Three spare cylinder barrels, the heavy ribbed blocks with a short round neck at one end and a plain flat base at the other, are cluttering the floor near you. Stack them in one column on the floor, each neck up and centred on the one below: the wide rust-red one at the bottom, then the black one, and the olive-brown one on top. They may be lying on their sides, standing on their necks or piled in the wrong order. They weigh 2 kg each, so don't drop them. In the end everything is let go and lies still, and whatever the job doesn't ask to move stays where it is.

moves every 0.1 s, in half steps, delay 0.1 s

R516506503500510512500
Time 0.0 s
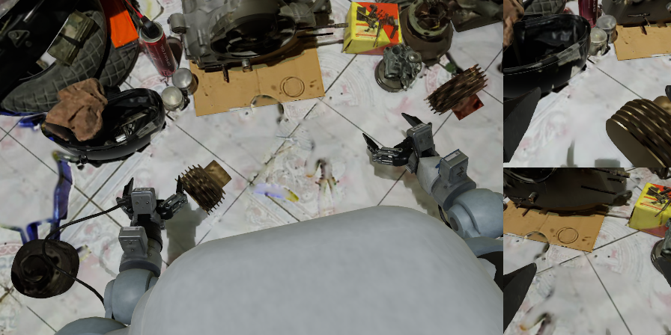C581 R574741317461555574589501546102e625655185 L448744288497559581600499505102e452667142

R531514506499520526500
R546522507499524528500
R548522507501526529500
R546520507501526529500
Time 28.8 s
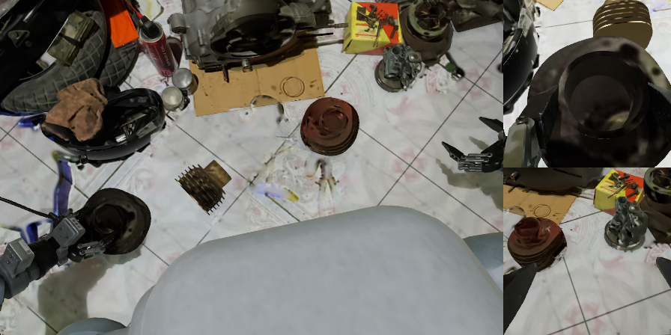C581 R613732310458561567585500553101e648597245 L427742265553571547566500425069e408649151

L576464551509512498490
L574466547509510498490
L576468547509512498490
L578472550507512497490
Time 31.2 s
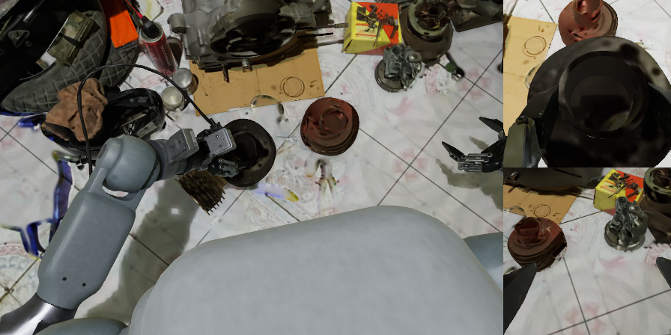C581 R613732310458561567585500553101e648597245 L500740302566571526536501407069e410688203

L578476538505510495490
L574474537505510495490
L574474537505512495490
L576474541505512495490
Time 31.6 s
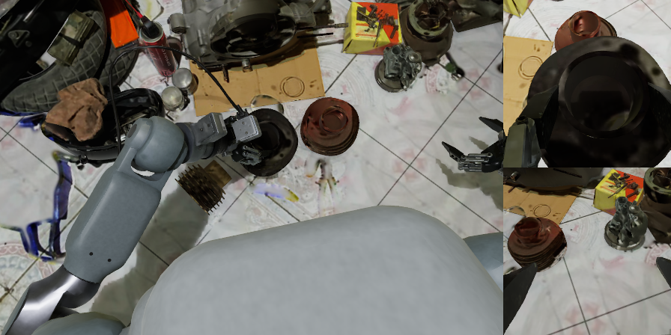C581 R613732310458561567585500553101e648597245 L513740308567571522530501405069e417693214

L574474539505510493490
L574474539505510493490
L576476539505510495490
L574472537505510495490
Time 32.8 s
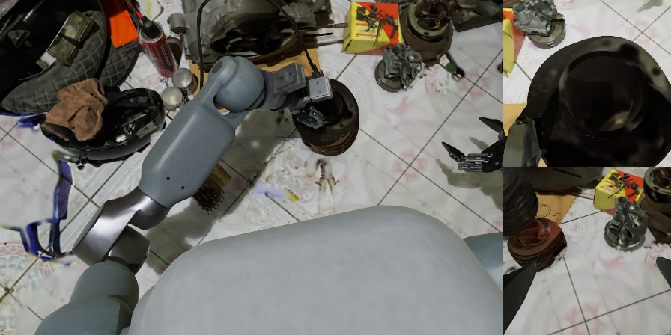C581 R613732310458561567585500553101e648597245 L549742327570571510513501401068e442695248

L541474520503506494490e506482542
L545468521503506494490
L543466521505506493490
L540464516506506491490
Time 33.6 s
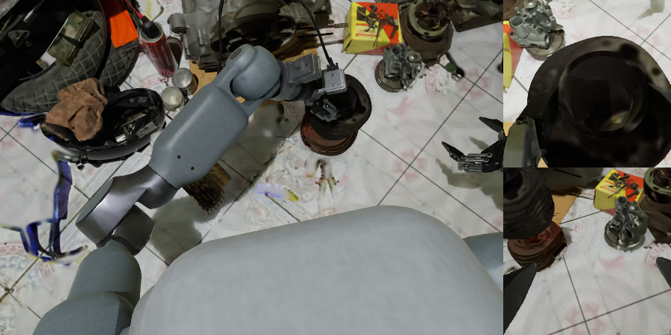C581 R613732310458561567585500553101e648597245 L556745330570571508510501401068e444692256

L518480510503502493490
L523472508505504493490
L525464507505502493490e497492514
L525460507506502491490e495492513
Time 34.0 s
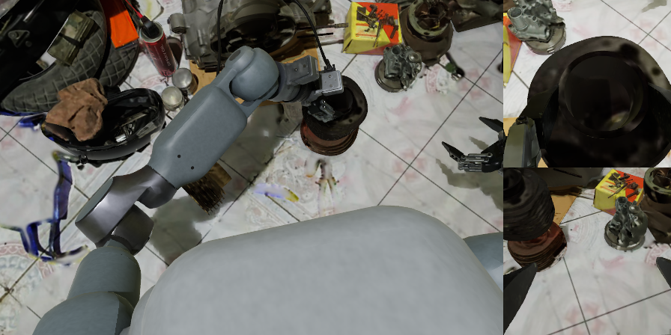C581 R613732310458561567585500553101e648597245 L555748330570571508510500401068e444692256

L521460506504504491490
L517462509505502493490
L519460508505502493490
L521460508505502493490
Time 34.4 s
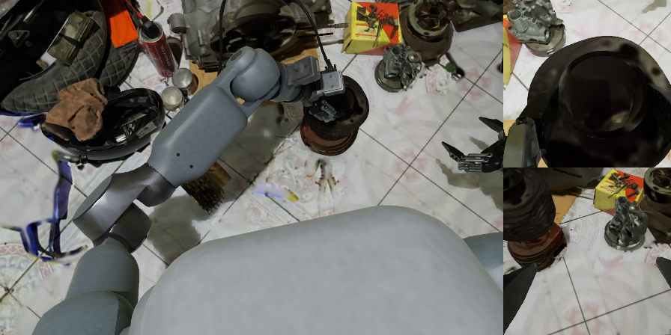C581 R613732310458561567585500553101e648597245 L555747330570571508510501401068e443691257

L521462506503502493490
L521462508503502493490
L521460508505502493490
L521460508506504491490
L524466505506504491490
L524474501503502493490
L525480499503502493490
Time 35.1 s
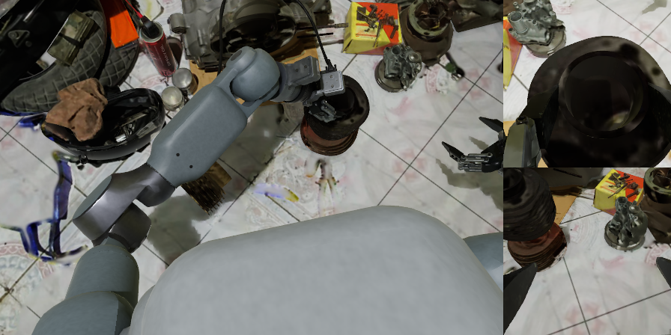C581 R613732310458561567585500553101e648597245 L556748330570571508510501400068e443691257

L527482497503502493490
L529480497504502491490e494492511
L529480497504502491490e491490515
L518480500503504494490
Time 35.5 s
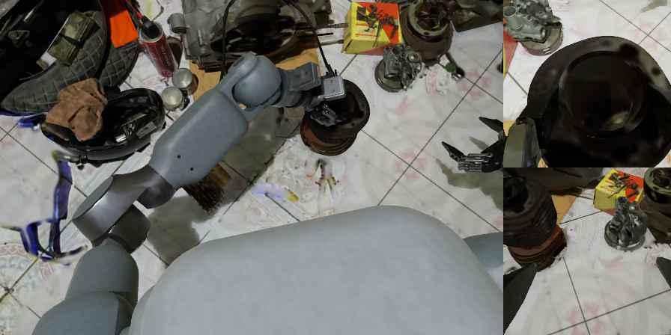C581 R613732310458561567585500553101e648597245 L557751328571570508510500401068e443691256

L509482506
L509478508503500496490
L507482505
L505488505500500498490e489488514
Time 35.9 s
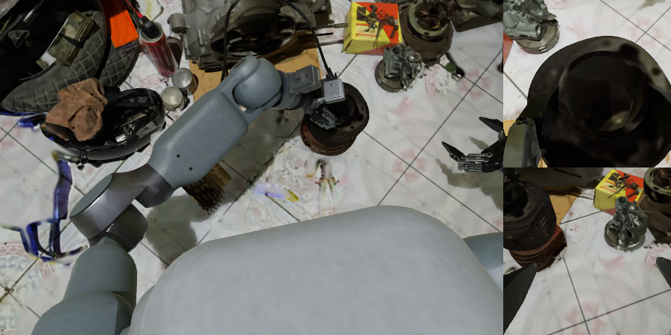C581 R613732310458561567585500553101e648597245 L557752328570571507510500400068e442690257

L504492503e487486516
L502496502
L502494502
L502494502
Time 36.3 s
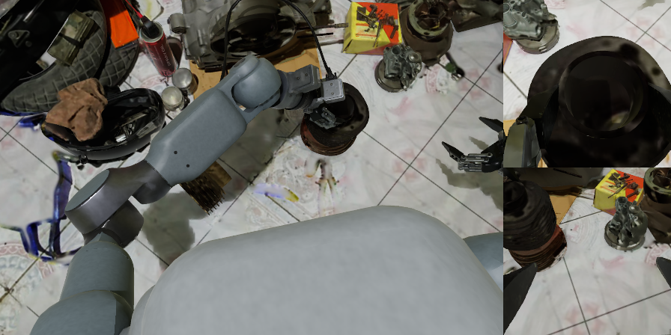C581 R613732310458561567585500553101e648597245 L557752328570571507510500400068e440689259

L502494502500498500534
L504494503500498500534
L502494502502500500530
L502496500500500500512
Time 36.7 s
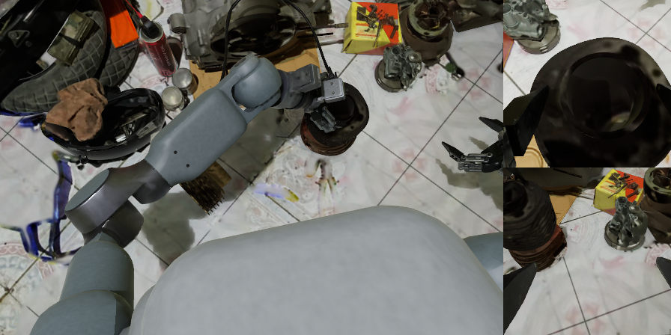C581 R613732310458561567585500553101e648597245 L557752328570571507510500401095e440689259

hold
hold
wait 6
R471504492493506507500 L496480499
R441508487484508511500 L492458498
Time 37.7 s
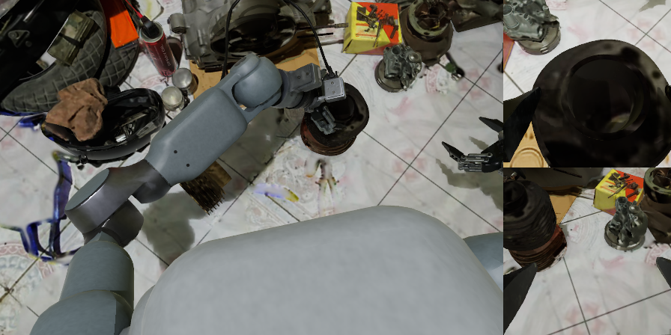C581 R612733309459562566586502551101e648597245 L557750328570571507511499401101e439688259

R425506486483506515500 L491450502
R427504488485506515500 L476454495502496498500
R425508486483506515500 L462458486502494498500e446492483
R423506485483506515500 L458464484502492498500e445490481
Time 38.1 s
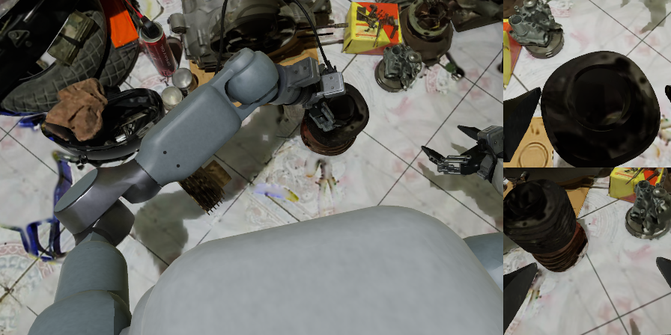C581 R600735306456566561587515546101e648597245 L554742327570571509512500401101e435687258

R429504488485506513500 L451478478502490500500
R429504486483506513500 L441488470500488498500
R429506488483506513500 L434496465500486498500
R452502495490504510500 L459494478502490498500
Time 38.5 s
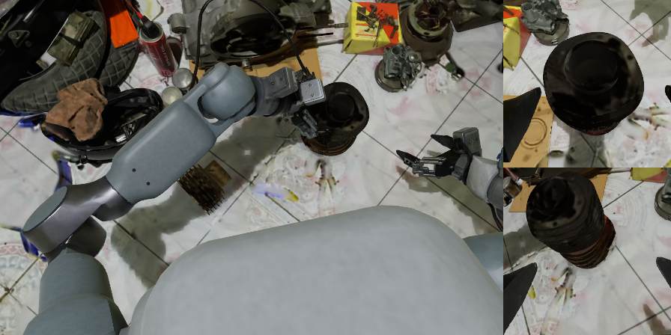C581 R585737303453570554588530538101e648599245 L540738322569570516522501403101e423687249

R452502493490504510500 L462492476500490498500
R443506489486506511500 L446492473500486498500
R427504486485506513500 L431498468500484500500
R452502493492502509500 L460496476500492498500
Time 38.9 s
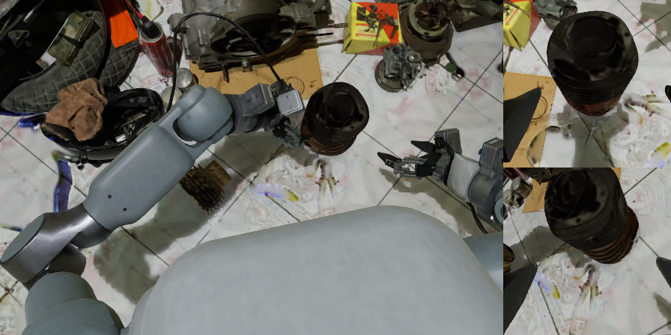C581 R575738301450571549586540531101e649603246 L530737317568570523531501405101e414687238

R453502491490502510500 L459494478500492498500
R443506489486506511500 L444494475502486498500e453480446
R427504488483506513500 L433496469502484500500e445474434
R452502493490504510500 L462496476500492500500
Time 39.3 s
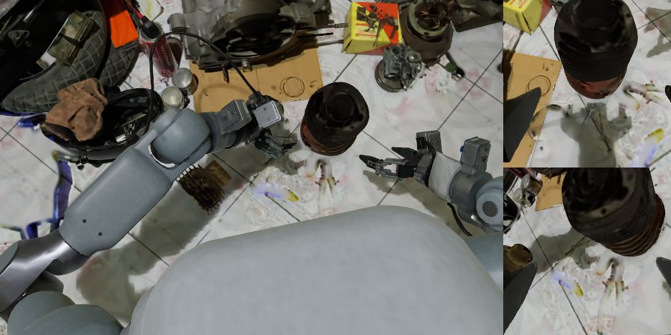C581 R565740298446572543584548523101e649607248 L519736313566569529539502408101e407685227

R454502493490504510500 L461494478500492498500
R445510489486506511500 L441494476502486498500
R429508488485506513500 L431498468500484500500
R454504493490504508500 L462496476500492498500
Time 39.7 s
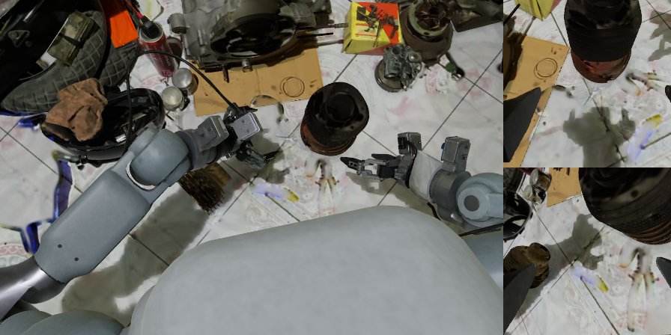C581 R556741296443572540582555516101e649613249 L510735309564568534546501411101e401681217

R456506496490504508500 L459494478500492498500e466464465
R446514496486506511500 L442494474500486500500e456450453
R432516493483506515500 L431498468502484502500
R460510498490504508500 L462496476502492498500
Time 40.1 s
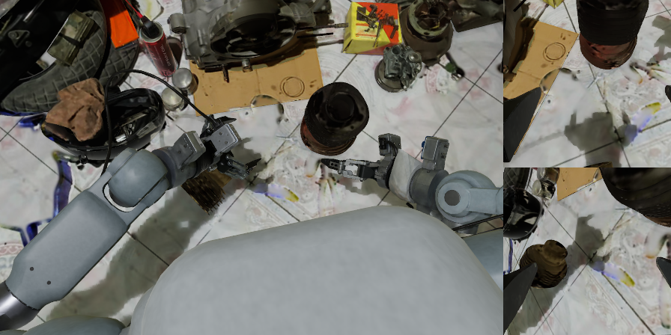C581 R545743294439571535578563507101e649621252 L500734305561568540554501416101e393673207

R462512499490504508500 L460498476500492498500
R450520496484506511500 L442494474500486500500
R438524496483506513500 L431498468500484500500
R461514501491504506500 L461496478500492500500
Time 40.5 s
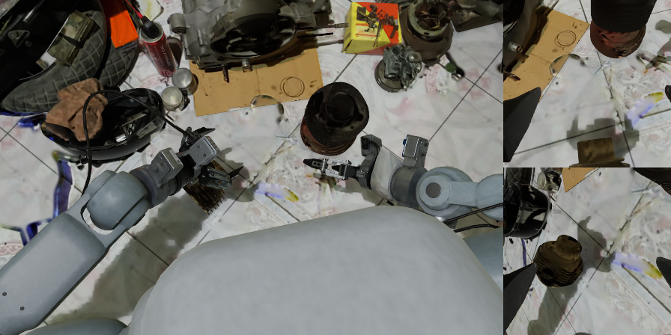C581 R534747293434569530572570496101e647631255 L488733299558566547562501422101e387662197

R462516499488504508500 L458500477500492500500e473444481
R447520498486506511500 L444494475500486498500e466422475
R437522498483506513500e481566502 L429500466500484502500
R463516501490504508500e489544496 L460498476500492500500
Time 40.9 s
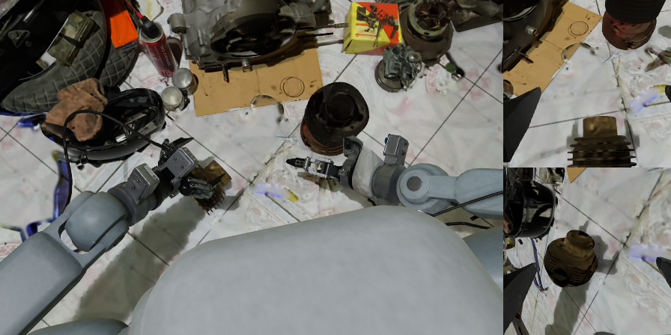C581 R524751292430567525566573486101e644641257 L477732295554566553569501428101e382648192

R465518501490506508500 L460500474500492500500
R450524496484508511500 L444496473500488500500
R438524494481506513500 L434500465498486502500
R464518499490504508500 L459498478500492500500
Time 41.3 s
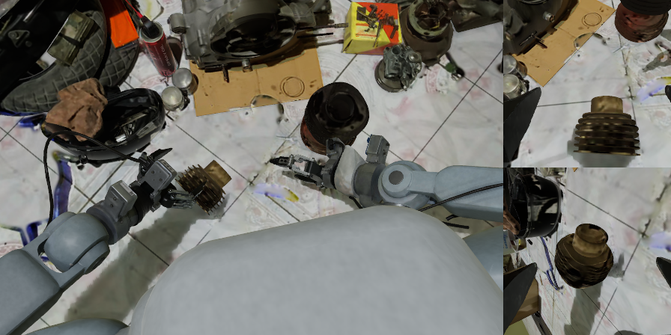C581 R514755291426564521560576475101e640651258 L466731290549566557575501434101e377633192

R467522504491504506500 L460500474500492500500
R455530501486506509500 L442496472500486500500
R443534499486506511500 L434502463498486500500
R467524502491504506500 L463502472498492500500
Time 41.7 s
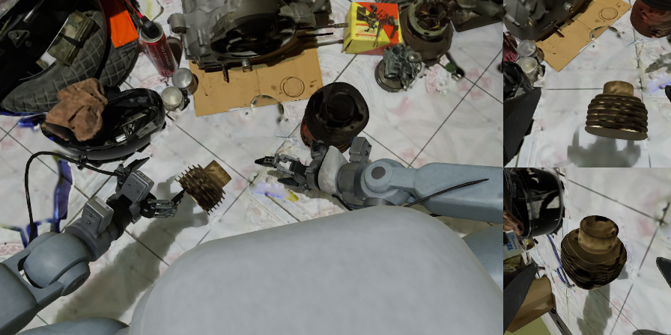C581 R505760291423561518554578466101e635660259 L456730286545564562580501441101e375617197

R469528500493504505500e477540492 L456506473498492502500
R459538502491504506500e467552490 L442498472500488500500
R453542499488504508500 L435502465498486502500
R475532505493504505500 L456504473498492500500
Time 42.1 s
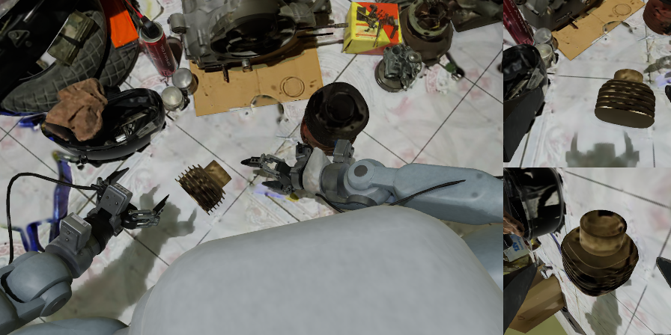C581 R497766291421559516549578460101e629669259 L445730281540564566585501448101e374606203

R479528504493504505500 L465502479500494500500
R477526502493502505500 L463500481500492500500
R478522500495502503500 L465502481498492502500
R483518503495502503500 L470502484
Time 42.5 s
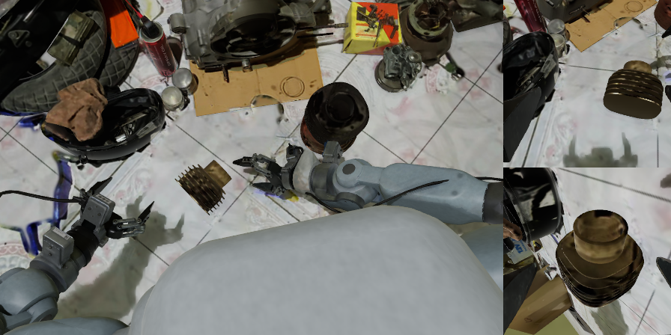C581 R494771292419557515546577456101e624674259 L440729278537564567588500452101e375600207

R484514501 L476500487500496500500
R489514502498502502500 L480502490
R489510502 L482502490500496500500
R490508500498502502500 L483500493
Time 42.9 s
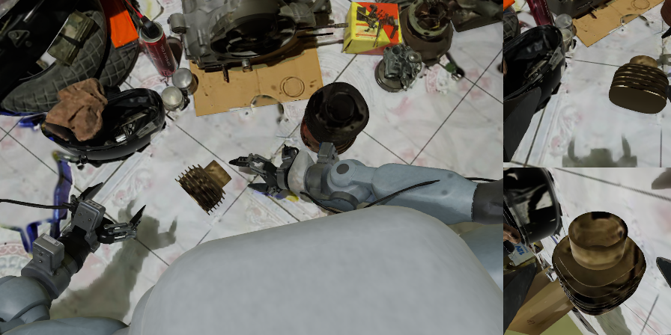C581 R491774292419556515545577454101e621677259 L435729276535563569589500455101e375598208

R488508500495502503500 L483502491500496502500
R488508500 L483502493
R492506500 L491500494
R496502501 L494500497
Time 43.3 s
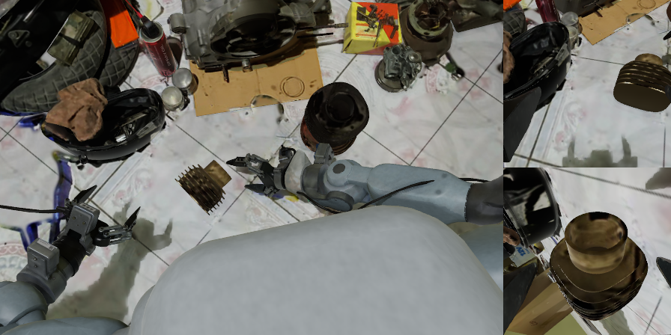C581 R489775292418556515543576452101e620678259 L433729275533564570590501456101e375597209

hold
hold
R496498499
R496498499
hold
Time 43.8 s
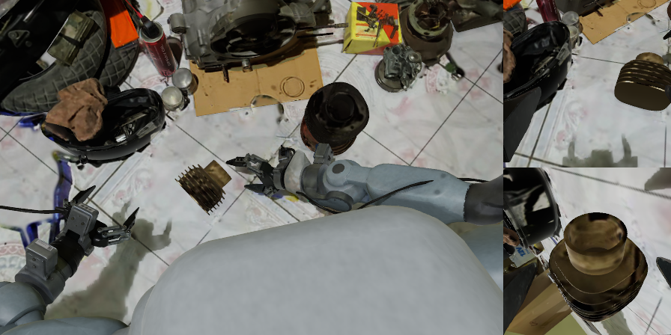C581 R489776292418555515543576452101e618679259 L432729275533564569590501456101e375597209

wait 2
R477516504493498497500
R458528506487496493500
R459524510489498494500
R472524509493498493500
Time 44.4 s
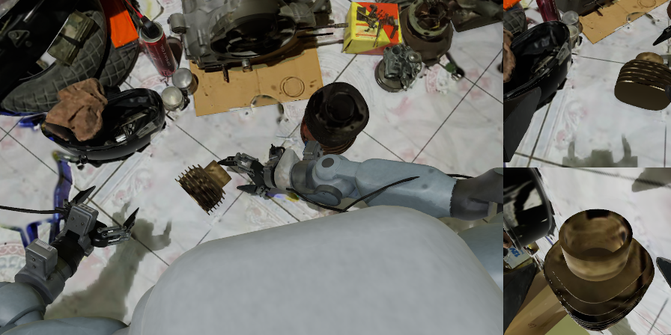C581 R482779292419559509546572448101e613682262 L432729275533564569590501456101e375597209

R476524506495498495500
R476518506494500497500
R485520501
R493512503
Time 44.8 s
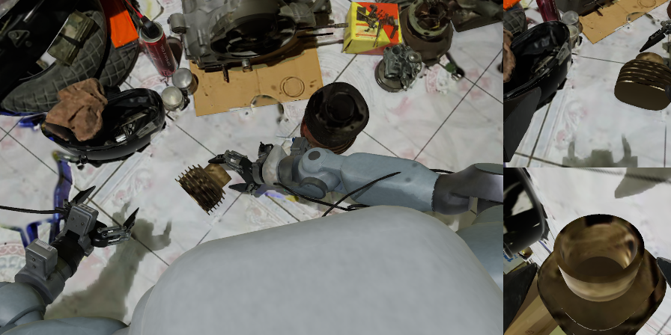C581 R477783293421561507548569446101e608685264 L432729275533564569590501456101e375597209

R496510501498498498493
R494510501500498498493
R490510500500500500494
R490512500
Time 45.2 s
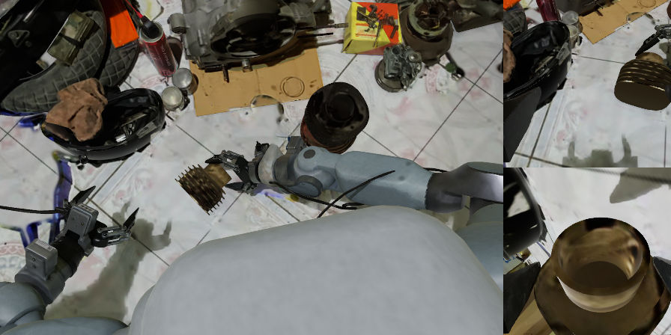C581 R476784293421561506549568446096e606687264 L432729275533564569590501456101e375597209

R492512500
R494508499
R498506500500500498460
R500502500500500498460
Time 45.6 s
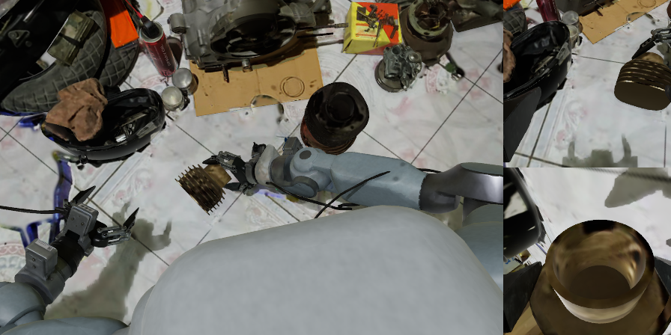C581 R474786294421561506549568445089e604688264 L432729275533564569590501456101e375597209

R500502500500498500460
R500500500500500500460
R500500500500500500460e500504492
R500500500500500500460
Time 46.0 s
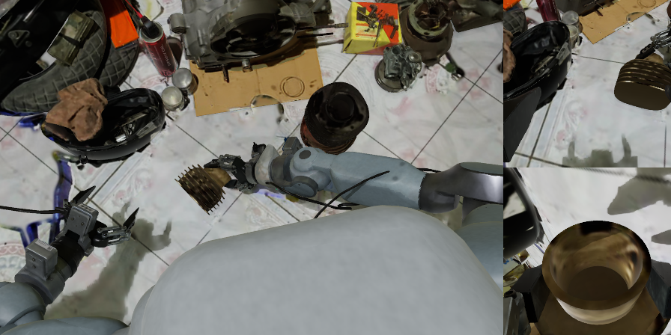C581 R474786293421562506549568445070e604688264 L432729275533564569590501456101e375597209

hold
hold
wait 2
R495490505507500495490
R492480509512500490490
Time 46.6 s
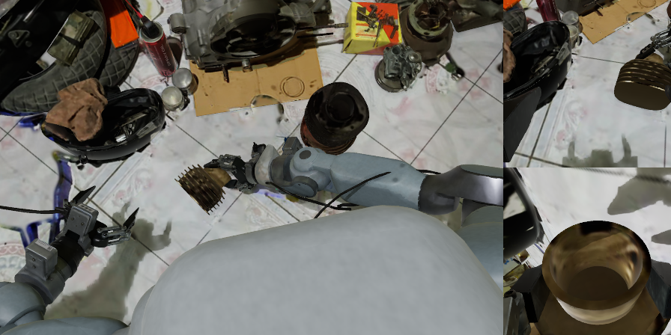C581 R474786294423563507550568446070e604688264 L432729275533564569590501456101e375597209

R488470508519496487490
R486464509523490484490
R484462507524486482490
R483462505526482483490
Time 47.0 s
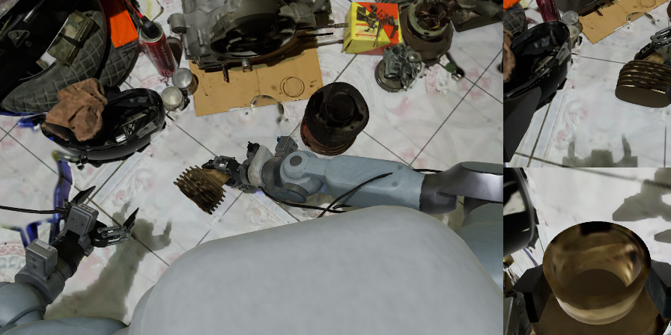C581 R474783294432572512563566459069e604687266 L432729275533564569590501456101e375597209

R482464500525480485490
R480466498525480485490
R480468498525478487490
R480470498525476488490e486498520
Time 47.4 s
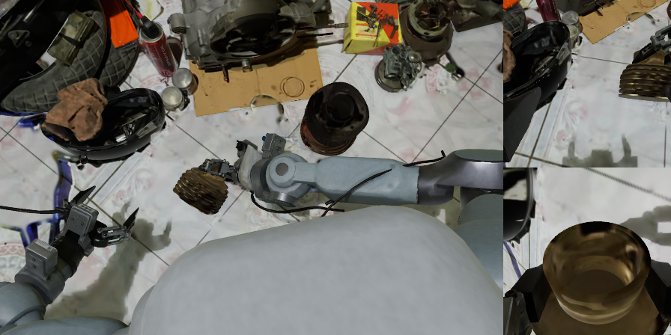C581 R474780294440578516575562479069e602686271 L432729275533564569590501456101e375597209

R482472499525476488490e484498517
R482474499525476488490
R482476499526476491490
R484478499528476491490
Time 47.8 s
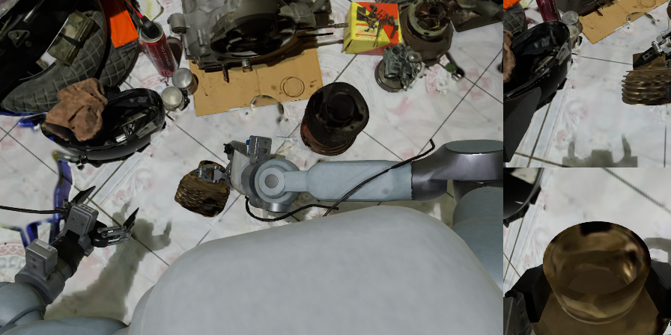C581 R472777293446581521584554506069e598685275 L432729275533564569590501456101e375597209

R486480499528476491490
R486480499528476493490
R485482501528476493490
R485484503530478494490
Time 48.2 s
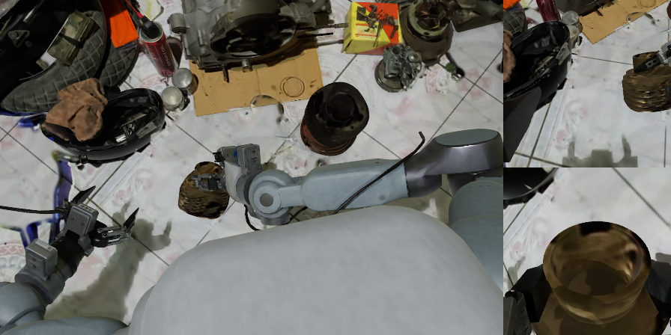C581 R471776292447581527584544531069e596684279 L432729275533564569590501456101e375597209

R483484503531478498490e491500506
R481484502530478502490e495500503
R479482502528478501490
R475482501528476501490
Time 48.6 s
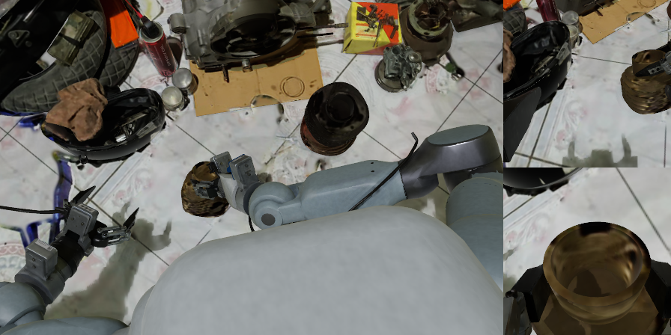C581 R470775291445576535578533553069e594684281 L432729275533564569590501456101e375597209

R477478504530476504490
R477476504531476506490
R476472499531476506490
R472468499531476508490e500498502
